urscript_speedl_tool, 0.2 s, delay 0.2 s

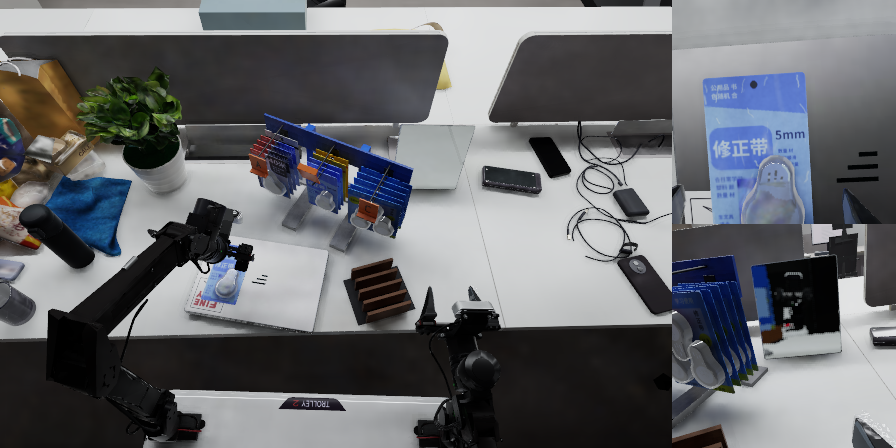R 249 798 343, -5 -1 100, 99 12 5, 88. L -251 870 467, 6 92 38, 97 3 -24, 79. Camera 987, 1 84 54, 100 -1 0

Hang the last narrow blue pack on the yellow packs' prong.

speedl(in_tool([0.000, 0.000, 0.000, 0.00, 0.00, 0.00]), a=5) # right
rq_move(0) # right
speedl(in_tool([-0.041, -0.013, -0.027, 0.00, -0.15, -0.02]), a=5) # left
rq_move(23) # left
